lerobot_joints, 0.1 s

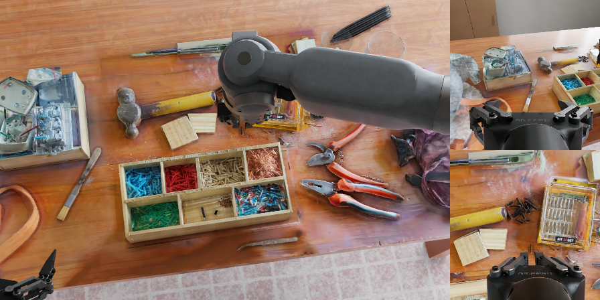R joints 8 69 -67 83 153 -18 73, 510 -41 40, 14 -2 -99, -11 -99 0, 12. L joints 129 -72 -73 -136 -29 30 30, 304 335 159, 79 -22 -57, -26 -96 1, 102. Camera 107 45 986, 35 -5 -93, -13 -99 0
{"right_j1.pos": 7.6, "right_j2.pos": 68.9, "right_j3.pos": -67.4, "right_j4.pos": 83.1, "right_j5.pos": 152.9, "right_j6.pos": -18.4, "right_j7.pos": 72.6, "right_grip.pos": 12, "left_j1.pos": 128.5, "left_j2.pos": -71.9, "left_j3.pos": -73.4, "left_j4.pos": -136.2, "left_j5.pos": -28.7, "left_j6.pos": 30.2, "left_j7.pos": 30.2, "left_grip.pos": 100}

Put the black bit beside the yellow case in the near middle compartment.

{"right_j1.pos": 7.4, "right_j2.pos": 69.1, "right_j3.pos": -67.4, "right_j4.pos": 82.6, "right_j5.pos": 152.8, "right_j6.pos": -18.7, "right_j7.pos": 72.3, "right_grip.pos": 11, "left_j1.pos": 128.5, "left_j2.pos": -71.9, "left_j3.pos": -73.4, "left_j4.pos": -136.2, "left_j5.pos": -28.7, "left_j6.pos": 30.2, "left_j7.pos": 30.2, "left_grip.pos": 100}
